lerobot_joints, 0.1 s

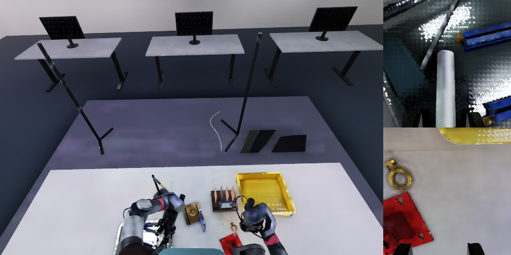R joints -12 -40 -3 -126 -39 109 -67, 230 -325 126, -2 -5 -100, 3 -100 5, 45. L joints -78 32 -93 -61 91 88 -111, 221 198 19, -56 33 -76, 50 86 0, 36. Camera -84 -27 1337, 69 3 -73, 1 -100 -3
{"right_j1.pos": -12.1, "right_j2.pos": -40.3, "right_j3.pos": -3.2, "right_j4.pos": -125.6, "right_j5.pos": -39.4, "right_j6.pos": 109.4, "right_j7.pos": -67.3, "right_grip.pos": 100, "left_j1.pos": -78.1, "left_j2.pos": 32.3, "left_j3.pos": -93.3, "left_j4.pos": -60.8, "left_j5.pos": 91.3, "left_j6.pos": 87.7, "left_j7.pos": -111.0, "left_grip.pos": 79}

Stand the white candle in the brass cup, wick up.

{"right_j1.pos": -12.1, "right_j2.pos": -40.3, "right_j3.pos": -3.2, "right_j4.pos": -125.6, "right_j5.pos": -39.4, "right_j6.pos": 109.4, "right_j7.pos": -67.3, "right_grip.pos": 100, "left_j1.pos": -77.8, "left_j2.pos": 32.2, "left_j3.pos": -93.3, "left_j4.pos": -60.3, "left_j5.pos": 91.4, "left_j6.pos": 87.8, "left_j7.pos": -110.5, "left_grip.pos": 0}
